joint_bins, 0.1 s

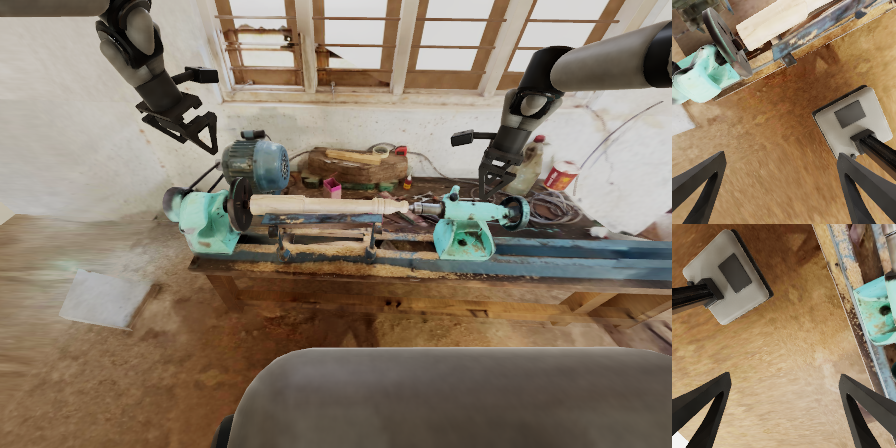R joints -94 29 -104 -51 47 33 -73, 529 -287 537, -15 10 -98, 84 -52 -18, 89. L joints -101 44 -92 -60 61 55 -52, 541 338 640, 20 -12 -97, -50 -86 0, 89. Torso joints 680. Base. Camera 64 59 896, 70 0 -72, 0 -100 0

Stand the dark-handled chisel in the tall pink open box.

128 128 128 128 128 128 128 253 128 128 128 128 128 128 128 252 128 132 127 128
